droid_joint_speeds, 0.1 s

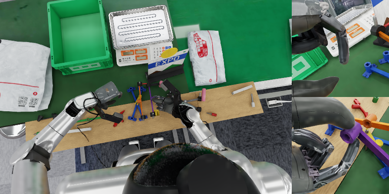R joints -5 -3 27 -86 -27 4 34, 346 -52 102, 4 100 0, 39 -1 -92, 17, tips 64 142 99, 66 141 131, 26 100 80, 23 99 84, 8 124 87. L joints -37 30 -58 -85 -54 -14 -22, 358 129 127, 10 -25 -96, -53 81 -26, 18, tips 38 -135 107, 22 -134 144, -11 -109 87, -17 -111 85, -26 -133 88. Camera 155 10 1008, 22 -3 -98, -13 -99 0

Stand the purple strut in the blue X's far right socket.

[-0.04, 0.02, 0.04, 0.06, 0.01, 0.01, 0.01, 1.00, 0.000, 0.000, 0.000, 0.000, 0.000, 0.000, 0.000, 0.000, 0.000, 0.000, 0.000, 0.000, 0.000, 0.000, 0.000, 0.00, 0.00, 0.01, 0.00, 0.01, 0.00, 0.00, 0.80, 0.000, 0.000, 0.000, 0.000, 0.000, 0.000, 0.000, 0.000, 0.000, 0.000, 0.000, 0.000, 0.000, 0.000, 0.000]
